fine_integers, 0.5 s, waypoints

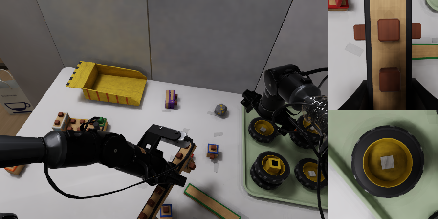R 470 -204 95, 22 -13 -97, -58 -81 -2, 99. L 221 28 130, 23 -52 -82, -36 -83 43, 31. Camera -20 -9 693, 61 14 -78, 22 -97 0
46971,-20436,9490,29169,-9401,3794,9915,22119,2837,12992,25638,-4016,4422,3120

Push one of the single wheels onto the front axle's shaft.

47558,-21102,8193,28939,-9506,3802,9980,22208,2914,12898,25611,-4025,4463,0
